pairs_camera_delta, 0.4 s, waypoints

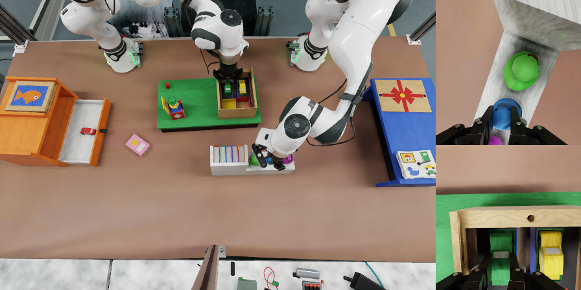R 46 -293 1032, 2 32 95, 100 -6 0, 26. L 224 62 928, 2 32 95, -36 -88 31, 24. Camera 1049, -1 -32 -95

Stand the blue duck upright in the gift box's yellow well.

R: position x=+0 y=+4 z=+10 rotation rx=-0.1 ry=+0.0 rz=+0.0 grip=-26 | L: position x=+0 y=+0 z=+0 rotation rx=+0.1 ry=-0.1 rz=+0.0 grip=-24
